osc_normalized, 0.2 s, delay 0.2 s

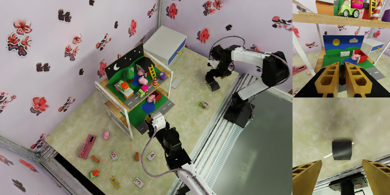R 184 -382 67, 0 0 -100, -49 -87 0, 89. L 326 142 249, 91 -41 -11, -40 -91 7, 11. Camera 119 448 1024, 31 -42 -86, -81 -59 0

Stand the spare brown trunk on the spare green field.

[0.000, 0.000, 0.000, 0.000, 0.000, 0.000, -0.94, 0.088, -0.051, -0.165, 0.026, 0.041, -0.003, 0.99]
